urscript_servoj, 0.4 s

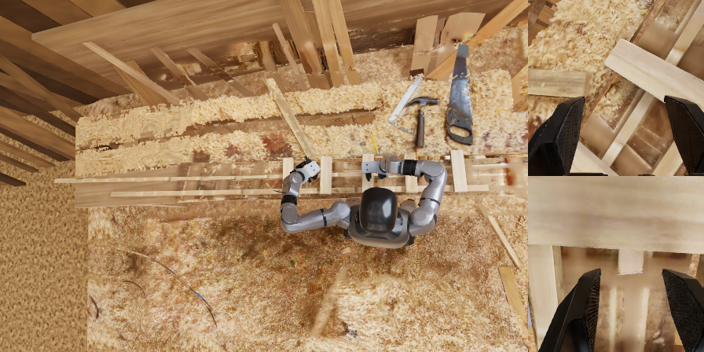R joints -79 -26 82 -5 51 62 25, 203 17 42, -10 26 -96, 99 12 -7, 42. L joints -77 128 -105 -20 -50 -2 -36, 192 283 143, 44 -30 -84, -78 -60 -19, 58. Camera 5 4 1690, 9 30 -95, 10 -95 -30
servoj([-1.3788, -0.4578, 1.4282, -0.0872, 0.8839, 1.0782, 0.4289]) # right
rq_move(124) # right
servoj([-1.3373, 2.2307, -1.8266, -0.3449, -0.8657, -0.0421, -0.6239]) # left
rq_move(76) # left

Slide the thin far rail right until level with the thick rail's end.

servoj([-1.3392, -0.4148, 1.4756, -0.0154, 0.8345, 1.0222, 0.4280]) # right
rq_move(144) # right
rq_move(75) # left
